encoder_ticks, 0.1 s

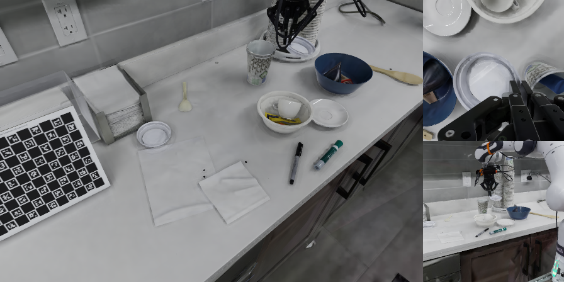R joints -8 38 6 -68 -6 103 47, 726 -51 173, -6 -2 -100, 73 68 -6, 9. Camera 268 605 579, 52 -43 -74, -63 -78 1
1961,2482,2122,1279,1977,3221,2585,9

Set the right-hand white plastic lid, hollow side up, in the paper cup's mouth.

1988,2464,2144,1277,1886,3245,2371,0
